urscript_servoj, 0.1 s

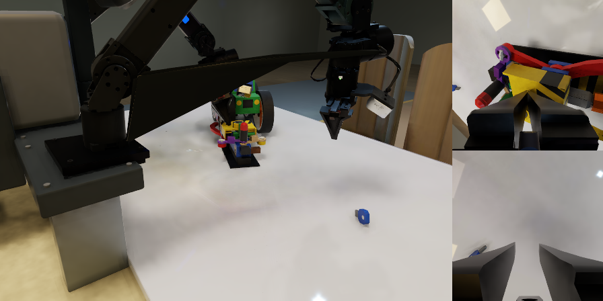R joints -14 130 95 -45 -7 49, 449 -345 156, 15 10 -98, 88 44 18, 25. L joints -21 140 94 -28 31 4, 418 -9 101, 0 -54 -84, 49 73 -47, 0. Camera -146 -737 383, 56 74 -37, 79 -61 0
servoj([-0.2427, 2.2670, 1.6526, -0.7886, -0.1207, 0.8575]) # right
rq_move(181) # right
servoj([-0.3600, 2.4409, 1.6396, -0.4851, 0.5377, 0.0725]) # left
rq_move(255) # left

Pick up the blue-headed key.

servoj([-0.2825, 2.2905, 1.7002, -0.8478, -0.0711, 1.0063]) # right
rq_move(182) # right
servoj([-0.3637, 2.4498, 1.6357, -0.4872, 0.4954, 0.0689]) # left
